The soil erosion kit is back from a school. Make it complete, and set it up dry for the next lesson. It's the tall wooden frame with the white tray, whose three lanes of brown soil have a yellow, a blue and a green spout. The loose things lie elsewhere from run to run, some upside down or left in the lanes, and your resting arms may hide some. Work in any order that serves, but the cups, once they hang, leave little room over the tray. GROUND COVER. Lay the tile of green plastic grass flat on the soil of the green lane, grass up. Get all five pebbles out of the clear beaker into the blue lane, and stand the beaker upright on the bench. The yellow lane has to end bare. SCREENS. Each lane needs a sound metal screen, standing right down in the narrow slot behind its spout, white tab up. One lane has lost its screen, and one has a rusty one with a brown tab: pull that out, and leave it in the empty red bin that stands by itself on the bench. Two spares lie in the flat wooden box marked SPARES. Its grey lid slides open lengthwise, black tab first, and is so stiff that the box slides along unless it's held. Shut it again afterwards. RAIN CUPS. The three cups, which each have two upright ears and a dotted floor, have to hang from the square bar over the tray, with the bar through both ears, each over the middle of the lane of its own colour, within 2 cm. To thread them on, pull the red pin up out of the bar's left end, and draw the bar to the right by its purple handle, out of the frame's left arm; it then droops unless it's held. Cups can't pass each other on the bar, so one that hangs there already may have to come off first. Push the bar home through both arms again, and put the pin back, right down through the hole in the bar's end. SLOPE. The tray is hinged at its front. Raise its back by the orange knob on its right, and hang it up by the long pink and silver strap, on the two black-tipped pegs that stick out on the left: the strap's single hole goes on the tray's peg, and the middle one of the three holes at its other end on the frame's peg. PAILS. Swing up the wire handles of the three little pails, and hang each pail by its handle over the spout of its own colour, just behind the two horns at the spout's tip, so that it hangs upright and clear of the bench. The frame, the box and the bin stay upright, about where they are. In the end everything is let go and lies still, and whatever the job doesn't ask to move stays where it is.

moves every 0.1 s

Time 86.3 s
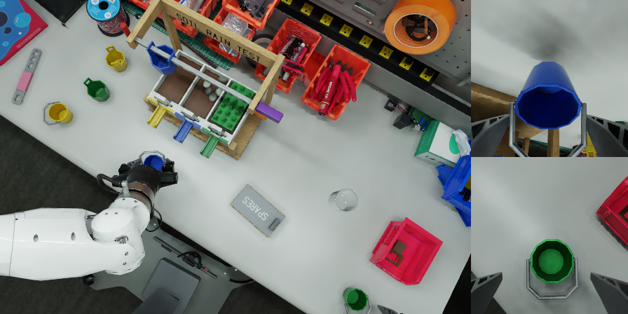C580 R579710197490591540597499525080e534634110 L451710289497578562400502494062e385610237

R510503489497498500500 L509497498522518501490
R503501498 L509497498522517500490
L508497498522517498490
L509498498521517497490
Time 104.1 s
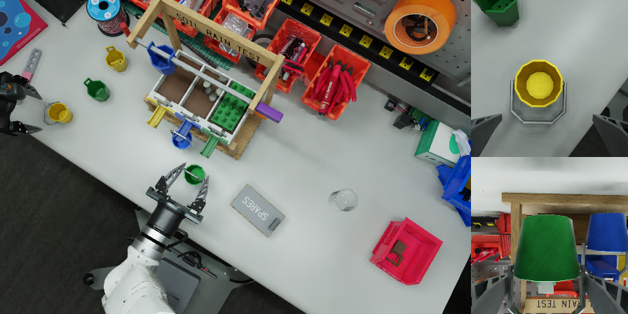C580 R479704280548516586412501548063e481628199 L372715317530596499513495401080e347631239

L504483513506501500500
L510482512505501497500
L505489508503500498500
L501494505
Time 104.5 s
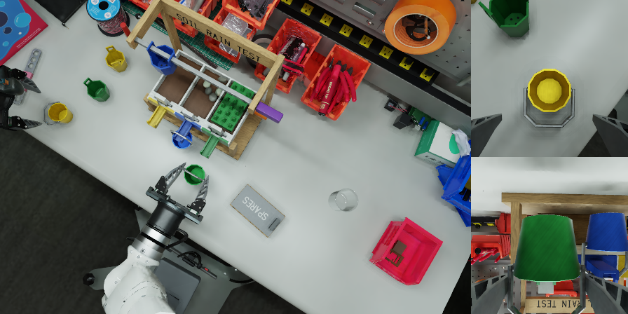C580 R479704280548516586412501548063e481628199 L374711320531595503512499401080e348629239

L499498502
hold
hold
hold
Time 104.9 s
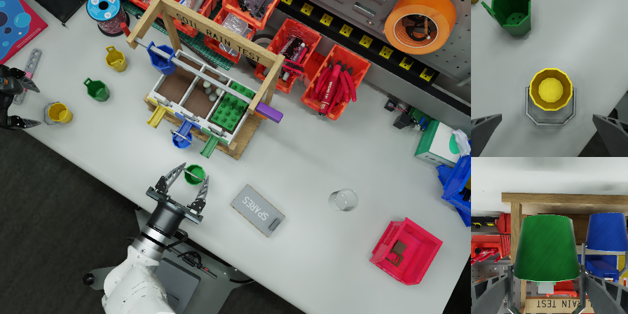C580 R479704280548516586412501548063e481628199 L374710320531595503512500401080e349628239

hold
hold
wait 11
R504499507
R508499514
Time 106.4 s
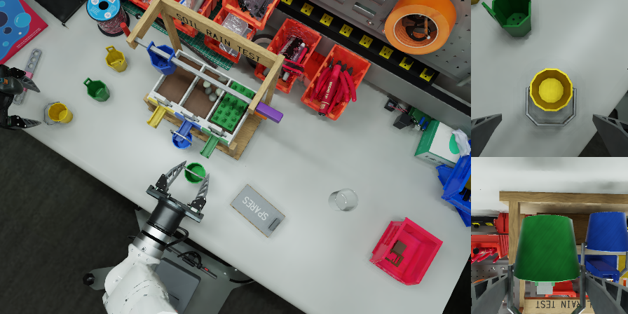C580 R479704281547516587412501548063e482628199 L374710320531595503512500401080e349628239

R514499523500502501490
R517499528
R518499528
R517502524
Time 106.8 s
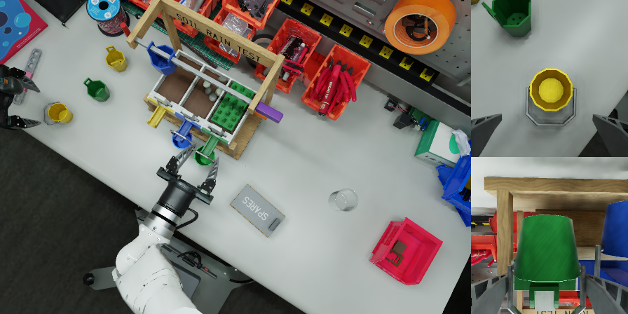C580 R485703291548516586413500549063e488632198 L374710320531595503512500401080e349628239

R510508514
R504513504
R500511500e504512501
R499504500e504507500
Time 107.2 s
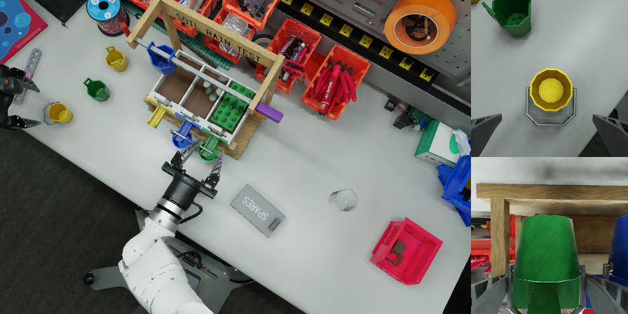C580 R487707295548515586413500549063e490636199 L374710320531595503512500401080e349628239

R501502499
hold
hold
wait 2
R500500500500500500514 L502507500
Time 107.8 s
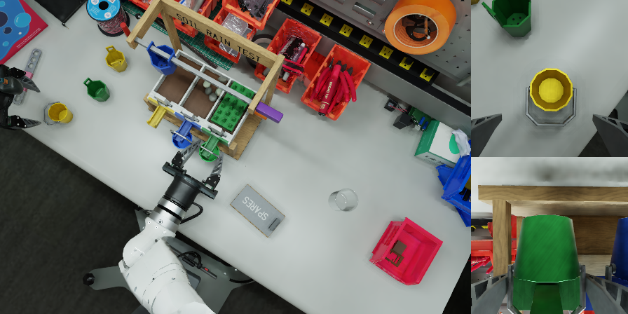C580 R487707295549516586413500549064e490637199 L374711320531595504512500401080e349628239

R500500500500500500507 L505515500
R496499493 L509527497
R492498486 L511533497
R484496477 L508528496
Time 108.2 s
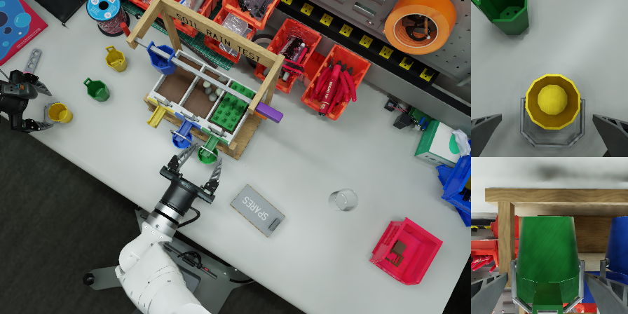C580 R486706291550516585414500550070e489635199 L377720321531595504512500401080e350631240

R481494470 L505519497
R483495476 L504509498500500500472
R489497485e496495500 L502504498500500500472
R496498494e501500500 L500501499500500500484
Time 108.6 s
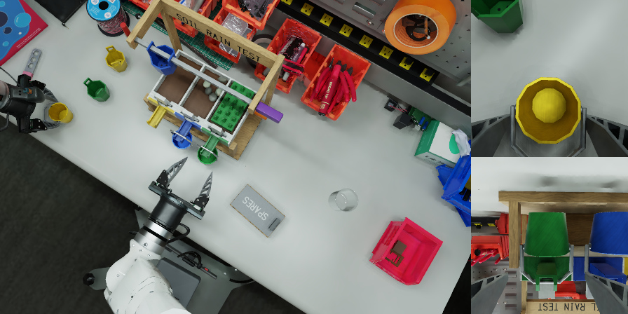C580 R480705282549516586413500550070e485631199 L379724320531595504512500401062e350632240

R499501498 L499501499500500500490
L499501499499500500490
L499500499499500500490
hold
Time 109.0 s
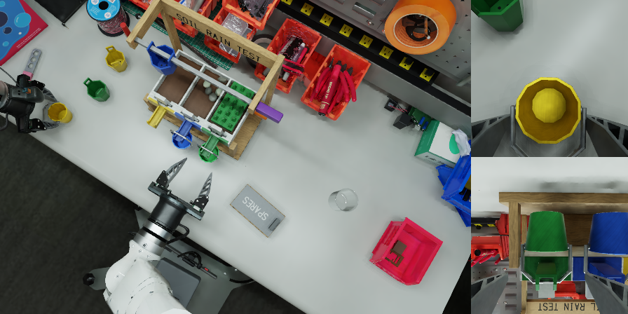C580 R480705282549516586413500550070e485631199 L379724320531595504512500401062e350632240

hold
hold
hold
hold
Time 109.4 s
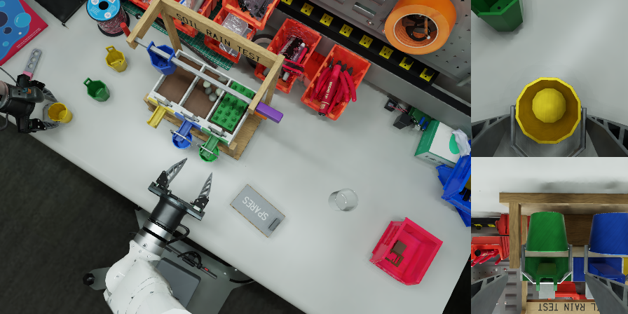C580 R480705282549516586413500550070e485631199 L379724320531595504512500401062e350632240

hold
hold
hold
hold
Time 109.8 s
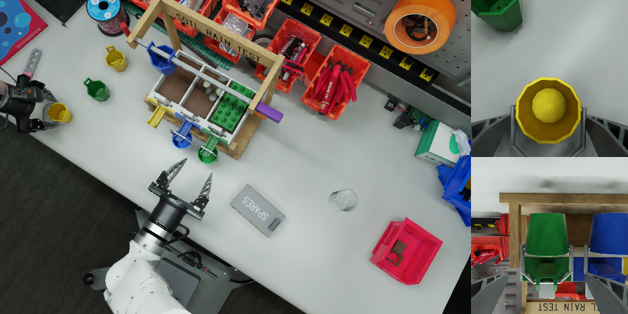C580 R480705282549516586413500549070e485631199 L379724320531595504512500401062e350632240

hold
hold
hold
hold
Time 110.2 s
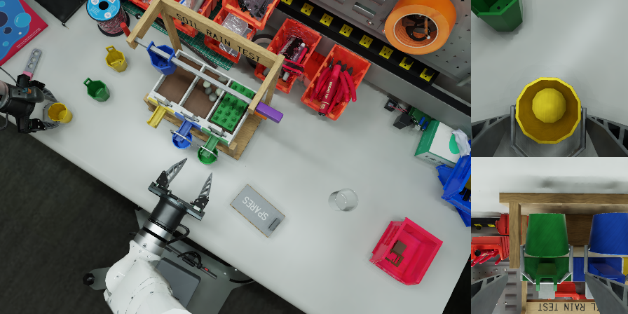C580 R480705282549516586413500549070e485631199 L379724320531595504512500401062e350632240

hold
hold
hold
hold
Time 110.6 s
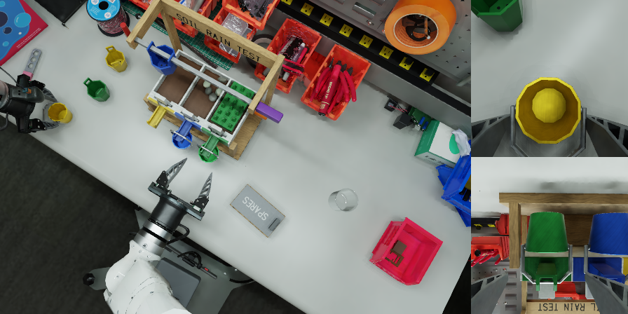C580 R480705282549516586413500549070e485631199 L379724320531595504512500401062e350632240

hold
hold
hold
hold
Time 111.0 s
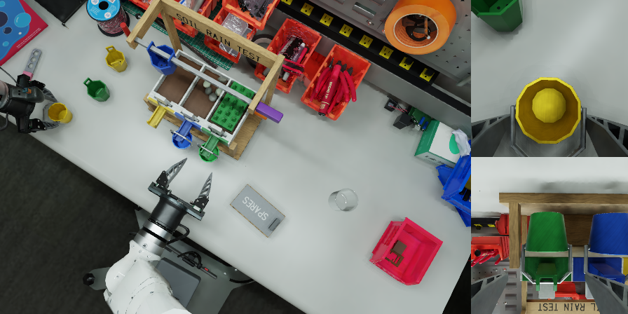C580 R480705282549516586413500549070e485631199 L379724320531595503512500401062e350632240

hold
hold
hold
hold
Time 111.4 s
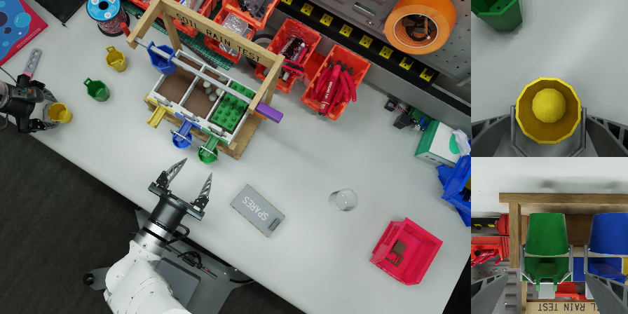C580 R480705282549516586413500549070e485631199 L379724320531595503512500401062e350632240

hold
hold
hold
hold
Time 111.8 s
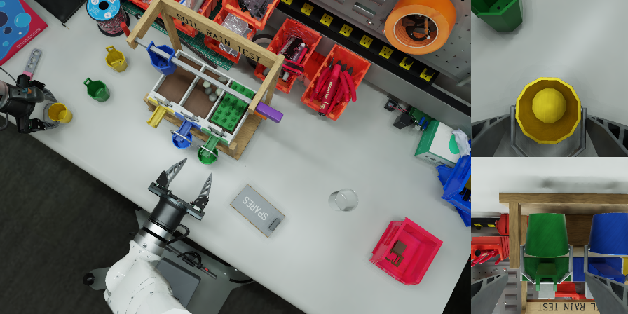C580 R480705282549516586413500549070e485631199 L379724320531595503512500401062e350632240

hold
hold
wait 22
R506497496 L500493500
R513494493 L500486500
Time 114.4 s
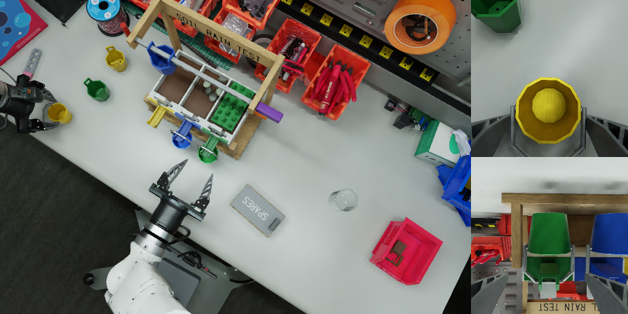C580 R481704281549516586413500549070e487630197 L379722320531595503512499401062e351631240

R530486486 L501480498501507506490
R543480480 L502479494501514512490
R545479479 L507482492502519515490
R539481481 L507487492502521517490
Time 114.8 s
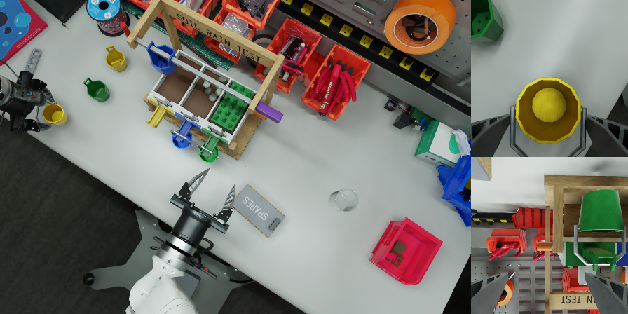C580 R496698274548516586413500549070e497622191 L380715317513599500490501400062e356625240

R527487486 L511490490503522518490
R518491491 L513491491505522518490
R508495496 L516492490506522517490
R503497499e514507495 L518492491507522516490
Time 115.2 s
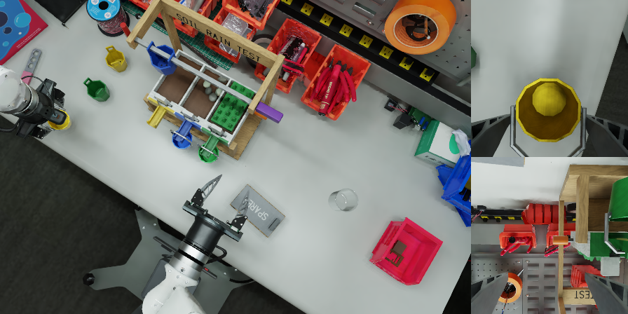C580 R502695271549516586413501549070e502618186 L385712313488599507459501409062e364615238

Re515510496 L520493491508522516490e522472488
R501502499 L521493491509522515490e523473487
L521494490511522515490
L524495491512522514490
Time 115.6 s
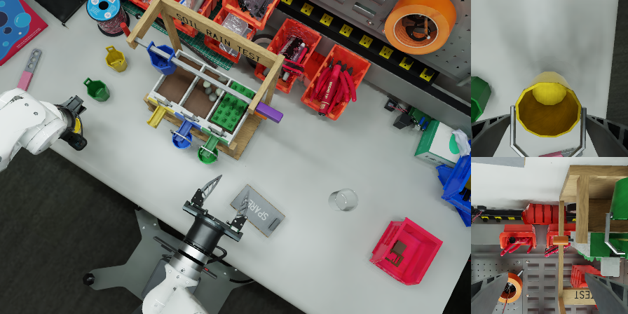C580 R503695271549516586413500549070e506621185 L394710311472592528431501427062e373605233

Re511509496 L527496490513522513490
Re514511495 L527496491514522511490
R503502499 L528497490514522510490
L529497490515522509490
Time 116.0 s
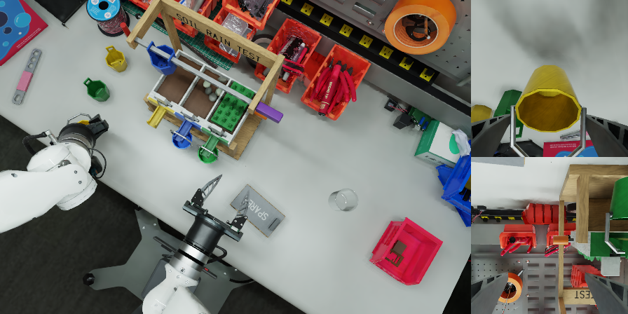C580 R503695271549516586413500549070e509623184 L406708309471578556412502453062e381599228

L531497490516522508490
Re512510496 L531498489516522507490
Re513512495 L532499490516522505490
R501501499 L531500490516522504490
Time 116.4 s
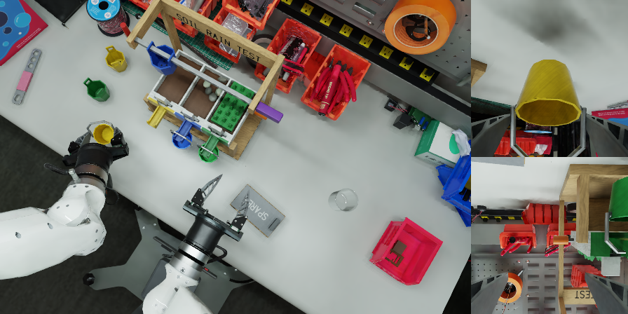C580 R503695271549516586413500549070e511625183 L420706306488558581401502484062e390598225

L529500489517522503490
L528501489517521502490
Re510510496 L526502490513521501490
Re511511495 L513504493509512500490
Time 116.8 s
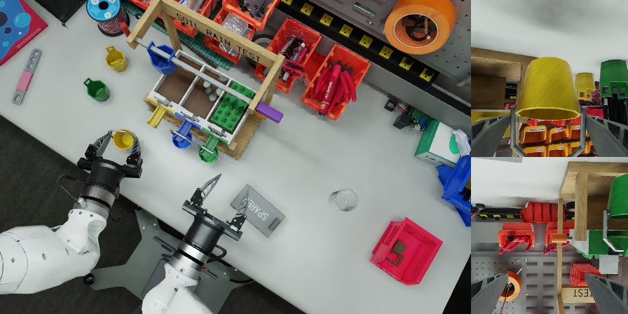C580 R502695271549516586413500549070e513626183 L433705302514539591401500515062e397603228

R502502499 L511500495512511498490e429553554
L521498493517517493490e423568557
L528495491521523490490e422579552
L526491491523523488490e431576542
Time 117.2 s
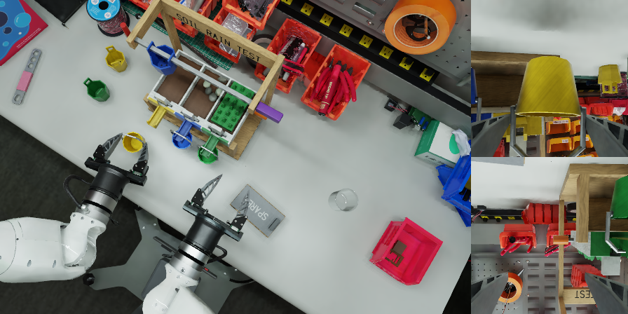C580 R503695271549516586413500549070e514627182 L440706300529530591405497532062e384614239

Re508509496 L523489492523522487490e440572532
Re508509496 L515489493519518488490e449561522
L507493495515513490490e457550514
L499498498508506494490e472532507
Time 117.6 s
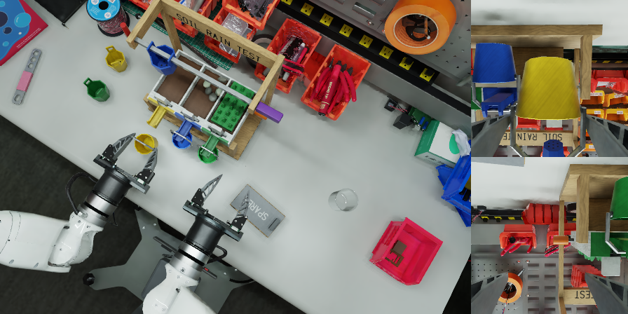C580 R503695271549516586413500549070e515629181 L447703298550509586413499550062e371629246

L493504502
hold
L500498501
L500498501
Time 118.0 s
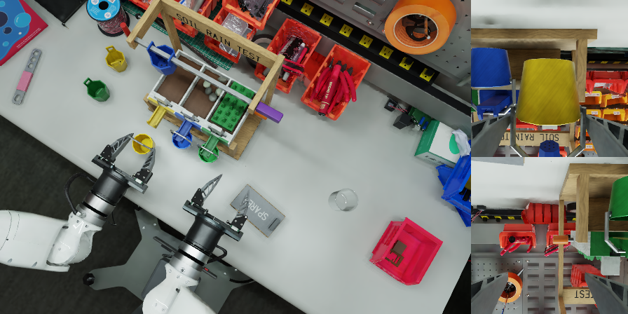C580 R503695271549516586413500549070e516629181 L445704298549508587413500549062e368632246

hold
hold
hold
hold
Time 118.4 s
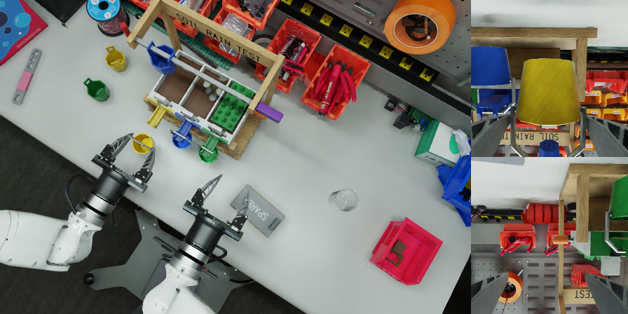C580 R503695271549516586413500549070e516630181 L445704298549507587413500549062e368632246

hold
hold
hold
hold
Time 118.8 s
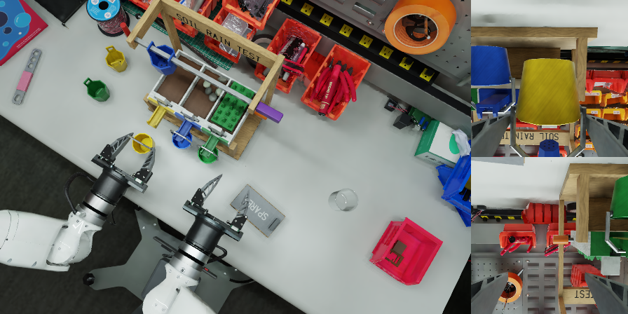C580 R503695271549516586413500549070e516630181 L445704298549507587413500549062e368632246

hold
hold
hold
hold
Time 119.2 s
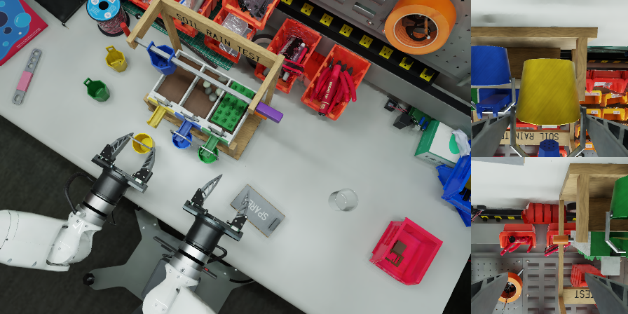C580 R503695271549516586413500549070e516630181 L445704298549507587413500549062e368632246

hold
hold
hold
hold
hold
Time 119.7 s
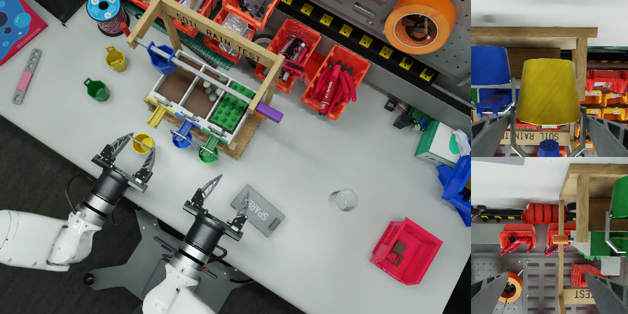C580 R503695271549516586413500549070e516630181 L445704298549507587413500549062e368632246

hold
hold
L504500507
L508500513501499500490
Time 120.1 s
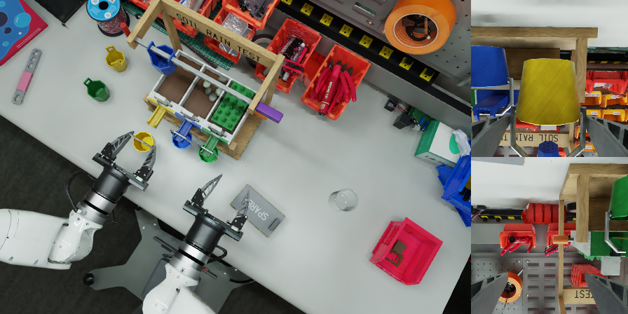C580 R503695271549516586413500549070e516630181 L446704300549507587413500549062e368633246

L513499522e494514502
L518501527e491518503
L513500530
L514500525
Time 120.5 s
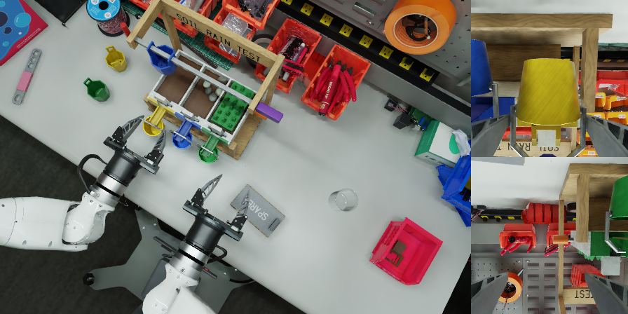C580 R503695271549516586413500549070e516630181 L452704311548507587413500549062e366637247

L508507514e496519502
L504512504e492524502
L498512501
L499505500
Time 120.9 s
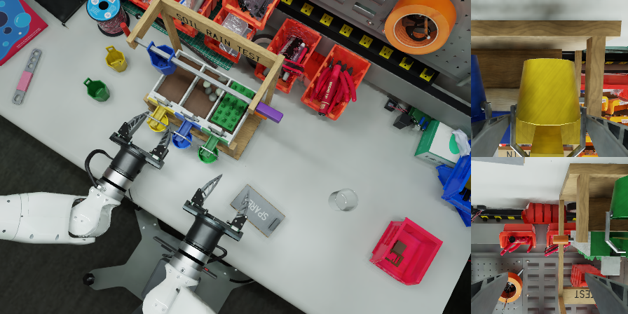C580 R503695271549516586413500549070e516630181 L454706313549506587413499549062e365643247

hold
hold
hold
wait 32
L500500500500499500514
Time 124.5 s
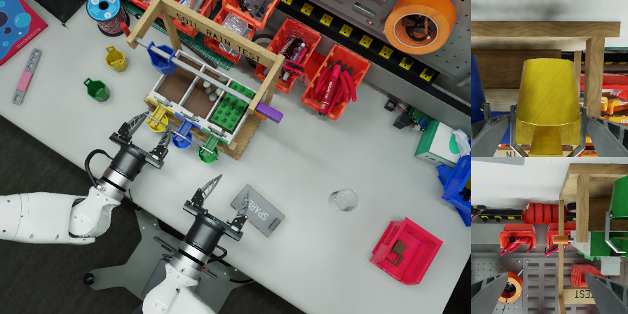C580 R503695271549516586413500549070e516630181 L453707314548507587412500548064e365643247

L500500500500499500507
L503500498
hold
hold
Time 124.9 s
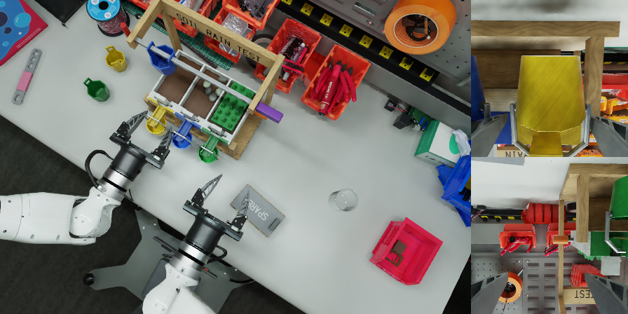C580 R503695271549516586413500549070e516630181 L454707313548506588412500548069e365643247

hold
hold
L496500493
L492499486
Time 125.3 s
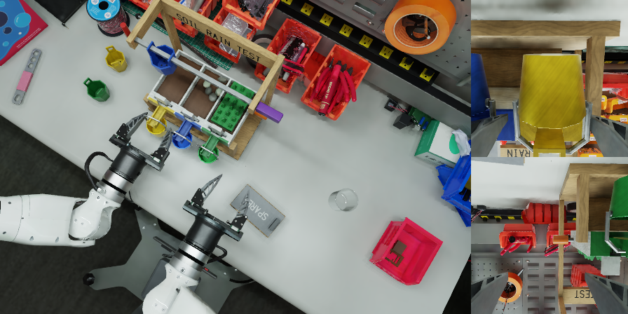C580 R503695271549516586413500549070e516630181 L453706311548506587412500548069e364643247

L482497473497500497500e472504493
L475494464494500495500e458506489
L480491481486499487494
L491484502481499480494
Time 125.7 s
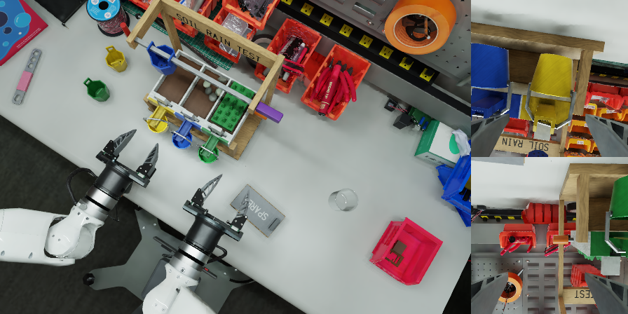C580 R503695271549516586413500549070e516630181 L446705302549513586414519547066e350644242

L496474513481498478493
L496473514481498478495e460508477
L497473514481498478493e464511477
L495476515481498478495
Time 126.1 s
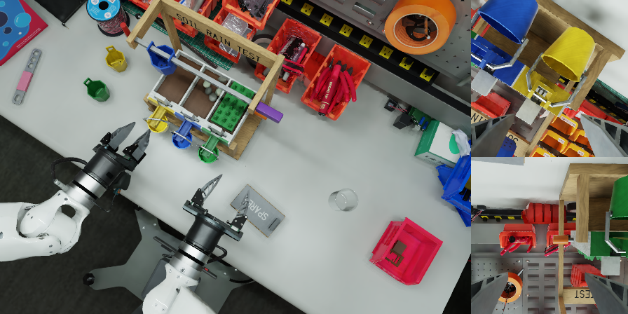C580 R503695271549516586413500549070e516630181 L445696307553523582425557533057e336646234

L496475514481499478493
L494476516481498478495
L494475517482498478493
L495476516481498479495
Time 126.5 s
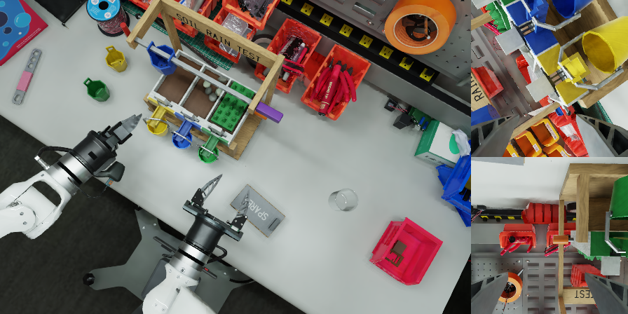C580 R503695271549516586413500549070e516630181 L444689312560529574448585509049e329647228

L494476516481498479493
L495474516481498479495
L493476517481498479493
L494475517482498479495
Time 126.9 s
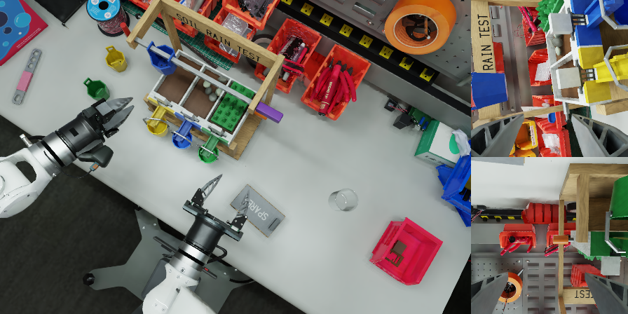C580 R503695271549516586413500549070e516630181 L443680316569530566478595480041e326647225

L493477517481498479493
L494477517481498479495
L493477518481498479494
L494478516481498479500
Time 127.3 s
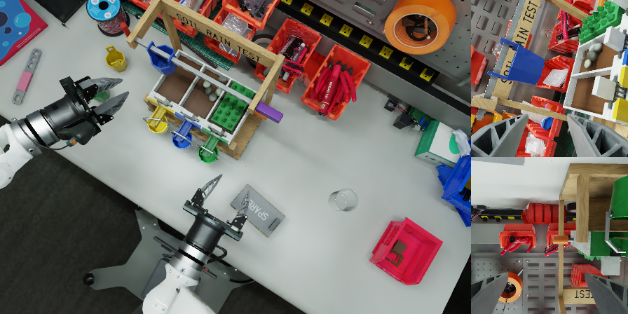C580 R503695271549516586413500549070e516630181 L442671322576525559508587452034e326647225

L494479515480498479494
L495480515480499480500
L495480516481499480500
L495480516481498479500
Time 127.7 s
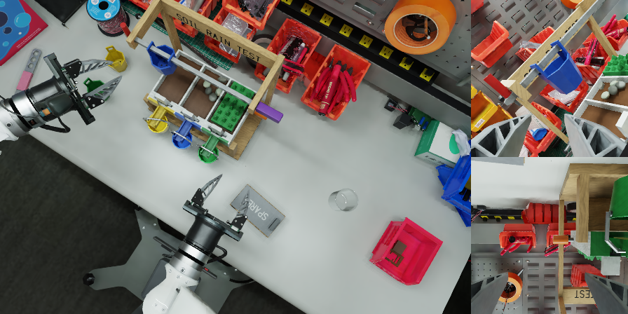C580 R503695271549516586413500549070e516630181 L440663327582517554534562429029e328647227

L495481515480498479500
L496481514480499480500
L496481514481499480500
L495482514482499480500
